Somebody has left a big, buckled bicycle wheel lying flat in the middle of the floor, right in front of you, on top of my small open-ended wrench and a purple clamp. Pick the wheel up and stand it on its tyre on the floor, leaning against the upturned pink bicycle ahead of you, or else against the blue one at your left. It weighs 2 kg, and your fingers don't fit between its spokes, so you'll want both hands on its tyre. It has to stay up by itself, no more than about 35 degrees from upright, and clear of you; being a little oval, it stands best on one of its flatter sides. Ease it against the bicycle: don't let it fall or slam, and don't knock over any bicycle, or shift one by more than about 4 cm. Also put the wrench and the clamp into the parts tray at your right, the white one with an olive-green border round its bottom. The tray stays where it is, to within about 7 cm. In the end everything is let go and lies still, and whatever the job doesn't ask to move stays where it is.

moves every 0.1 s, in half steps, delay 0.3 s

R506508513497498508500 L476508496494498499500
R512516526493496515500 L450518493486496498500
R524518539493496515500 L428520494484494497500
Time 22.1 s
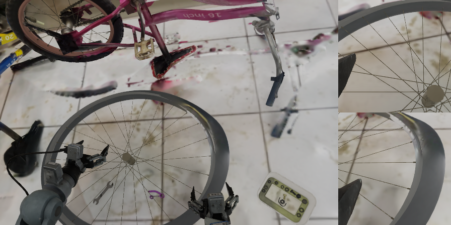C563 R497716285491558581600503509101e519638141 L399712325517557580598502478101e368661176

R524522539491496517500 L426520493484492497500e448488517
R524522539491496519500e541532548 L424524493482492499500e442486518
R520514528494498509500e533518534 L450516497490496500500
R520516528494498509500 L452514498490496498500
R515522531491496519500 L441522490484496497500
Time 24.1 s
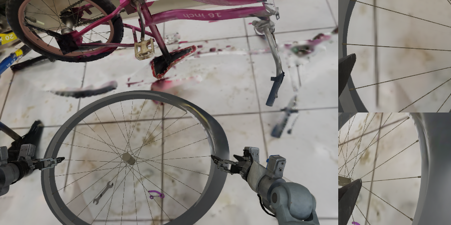C563 R509732313446559560579560512101e548654185 L345731317515588545599484498101e321635198

R513524531491496519500 L451530492486496498500
R524526535491498515500e517494580 L440526496488496500500e485476542
R515524521492498511500e520488562 L458518499492498499500e484472536
R514530511493498505500 L467520500
R508528510 L477522504
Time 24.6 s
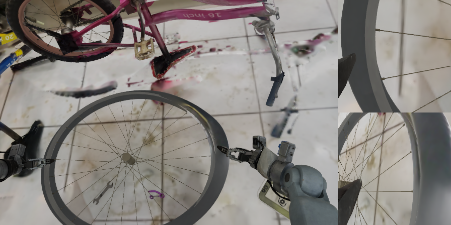C563 R514737321435554554569572510101e553653201 L332737316515593535598482504101e315627208

R505526507497500504500 L481522505
R503520505e503496531 L485518504e491484527
R503518505498500502500e507492528 L489514504498498500500e489474531
R504518503 L484512501
R503514505500498502500 L487512504
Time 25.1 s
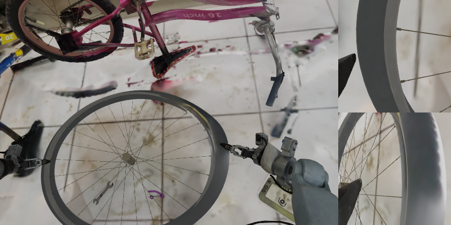C563 R516742325432552551565576508101e554653212 L326742316516593533598481505101e314625213

R501512504499498504500 L487512504
R501514504 L491510503e495486519
R502508502 L496506501e493482517
Re507494505 L492502499
Re508492503
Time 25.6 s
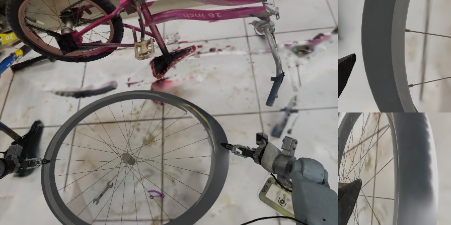C563 R517746325430552550563577508101e554652218 L323745317516594532598481506101e313623217

hold
hold
hold
hold
hold
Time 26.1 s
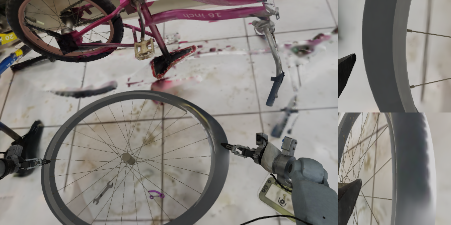C563 R516746326430552550563577508101e555652219 L323745317515594532598482506101e312621219

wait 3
R496502501499500494500
R494504501498498486500
R484500499498496477500
R482500501499494471500
R475496502499492471500e522480490
R475496502499492471500e523478496
R476500500499492469500
R471498503499492469500
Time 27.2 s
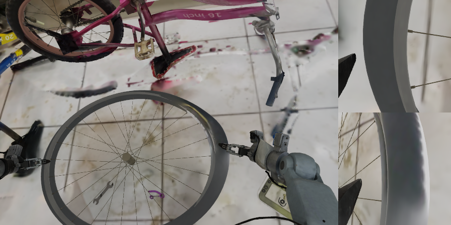C563 R516749326441566547577563507101e557650215 L323745317515594532598482506101e312621219

R474500500497492469500
R472500499497492471500e509488518
R471510503500494486500e508488526
R477518504
R490526498
